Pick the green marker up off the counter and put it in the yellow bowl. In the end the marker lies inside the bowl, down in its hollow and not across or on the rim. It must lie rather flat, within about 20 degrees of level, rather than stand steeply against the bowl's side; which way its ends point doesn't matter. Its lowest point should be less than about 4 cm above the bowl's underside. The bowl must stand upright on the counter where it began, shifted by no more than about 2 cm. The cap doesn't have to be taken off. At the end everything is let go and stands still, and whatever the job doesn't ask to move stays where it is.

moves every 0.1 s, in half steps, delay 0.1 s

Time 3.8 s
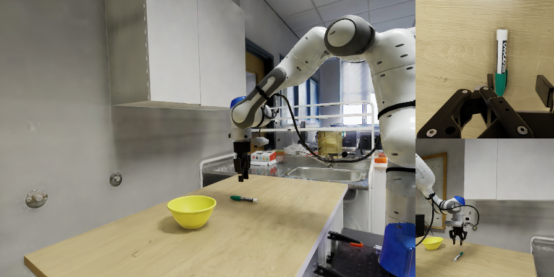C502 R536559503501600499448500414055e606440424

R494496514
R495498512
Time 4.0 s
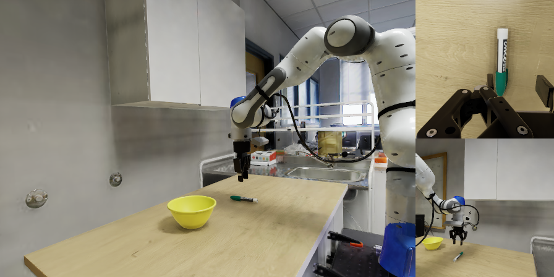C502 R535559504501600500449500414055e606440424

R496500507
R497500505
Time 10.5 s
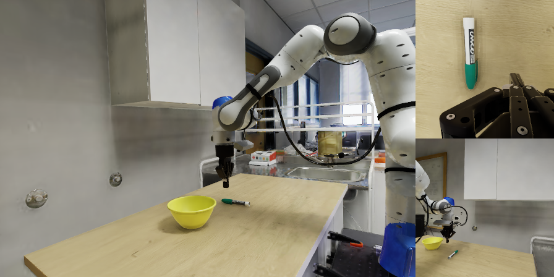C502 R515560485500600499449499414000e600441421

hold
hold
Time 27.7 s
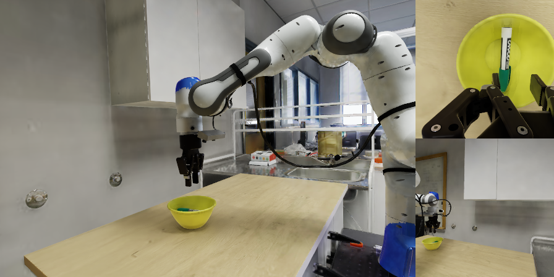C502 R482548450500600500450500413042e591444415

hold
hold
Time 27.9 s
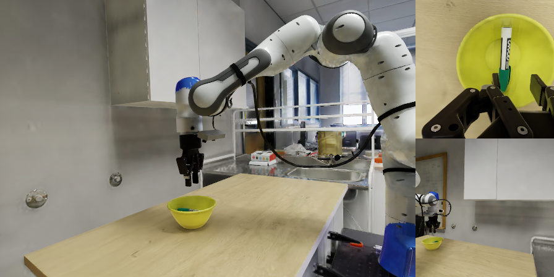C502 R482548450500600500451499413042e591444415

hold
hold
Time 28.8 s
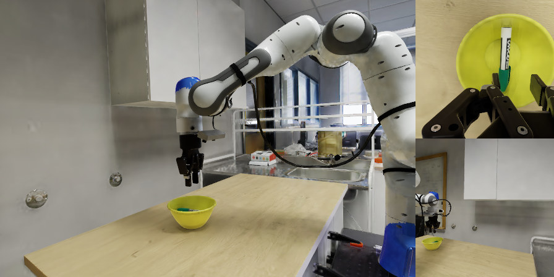C502 R482548450500600500451499413042e591444415

done
